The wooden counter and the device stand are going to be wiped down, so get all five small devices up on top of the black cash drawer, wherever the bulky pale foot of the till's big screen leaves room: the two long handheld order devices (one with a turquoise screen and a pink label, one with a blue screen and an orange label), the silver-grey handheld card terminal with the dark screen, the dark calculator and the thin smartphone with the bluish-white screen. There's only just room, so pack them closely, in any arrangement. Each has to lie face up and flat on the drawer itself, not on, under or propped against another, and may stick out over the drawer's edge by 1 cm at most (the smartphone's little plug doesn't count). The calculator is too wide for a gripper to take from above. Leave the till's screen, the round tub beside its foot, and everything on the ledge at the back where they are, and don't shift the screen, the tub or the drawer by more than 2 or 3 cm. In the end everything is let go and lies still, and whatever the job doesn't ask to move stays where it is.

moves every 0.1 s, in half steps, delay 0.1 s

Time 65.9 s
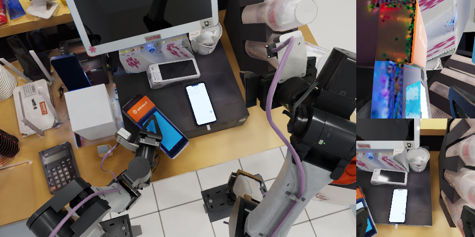C570 R546627323475556579595500530089 L480702321512509599531405505059

L491502495
L491504495
L491502495
L493502496
L494500498
hold
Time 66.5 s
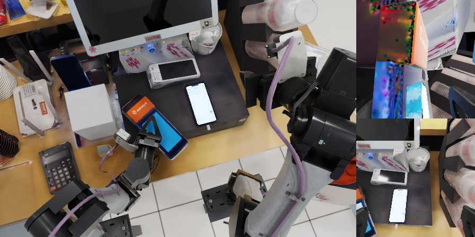C570 R546627323475556579595500530089 L480702321511510599532405505059

hold
L497504501
L497508501
L498512499
L498518499
L497516501
L499516502
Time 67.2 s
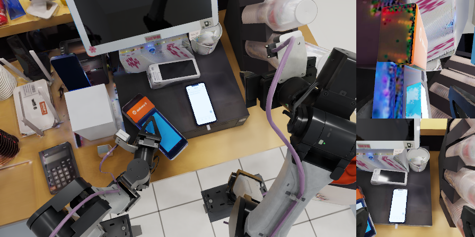C570 R546627323475556579595500530089 L479702320511508599531405504059

L499516502
L499516502
L494518498495500503500
L491518495
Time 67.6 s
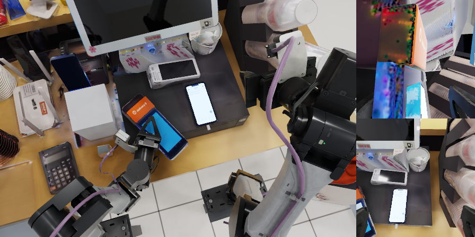C570 R546627323475556579595500530089 L479702320511507599530405504059

L487518489494500504500
L482518486494500504500
L478518482494500504500
L478518482495500503500
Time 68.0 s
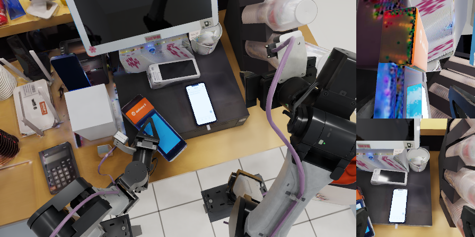C570 R546627323475556579595500530089 L478702319510507599531405504059

L478516484
L478514484
L485512489
L491512495
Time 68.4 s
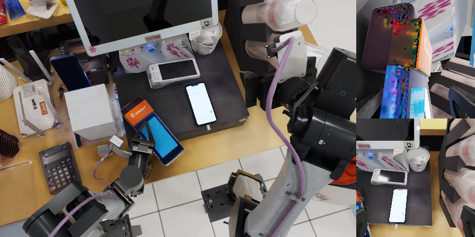C570 R546627323475556579595500530089 L475703316510507599531405504059

L498510499
L498510499
L497510501
L497510501
L498510499
L498510499
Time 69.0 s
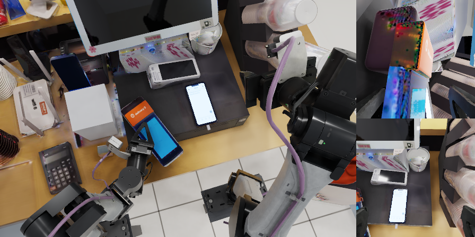C570 R546627323475556579595500530089 L474703316510508599531405504059

L498510499
L498510499
L498510499
L498510499
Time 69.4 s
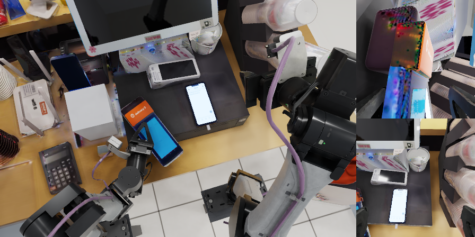C570 R546627323475556579595500530089 L474703316511508599530405504059

L500510500
L493510496497498503500
L489510490497494503500
L484512484497492503500
L480512483497488503500
L477512480496486505500
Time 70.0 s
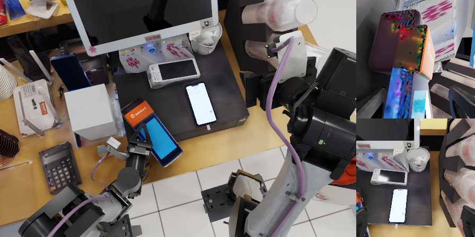C570 R546627323475556579595500530089 L473703315509508599530405505059

L478510478496482505500
L476510476496482505500
L476508476499480504500
L478506476499482502500
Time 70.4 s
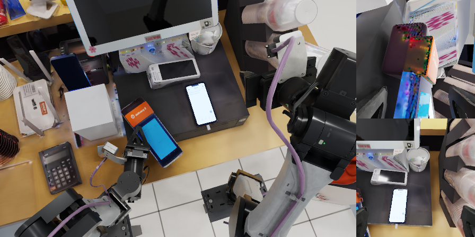C570 R546627323475556579595500530089 L470704312502509600530405508059

L478504476499482502500
L485502482499486502500
L491502489499490502500
L498500493
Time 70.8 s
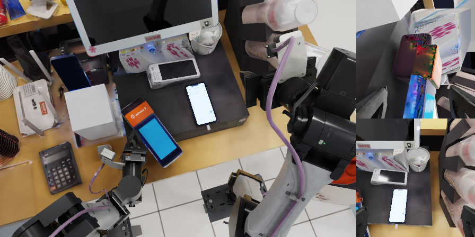C570 R546627323475556579595500530089 L467704310495509599531405510059

L501500496
L501500496
L503500497
L503500497
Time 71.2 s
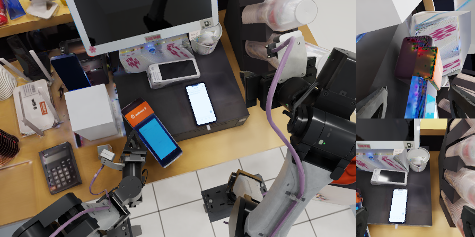C570 R546627323475556579595500530089 L466704309493509599531406511059

L503500497
L505500497
L504500499
L504500499
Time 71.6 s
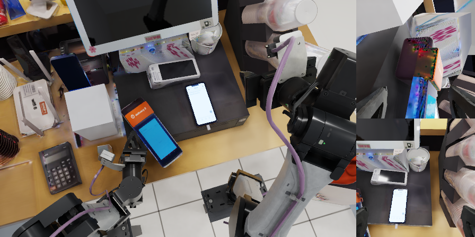C570 R546627323475556579595500530089 L466704309492509599531406511059

L506498500
L506498500
L504500501
L497480501
L493460502
L489438503
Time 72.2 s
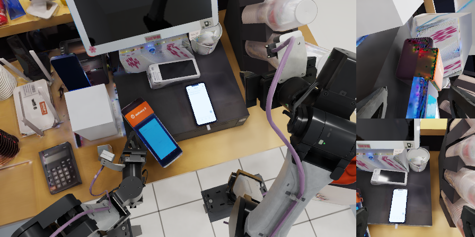C570 R546627323475556579595500530089 L465704309491511599533406513059

L486418510501504496500
L485412533496506505500
L483414551489510515500
L473424569474516529500
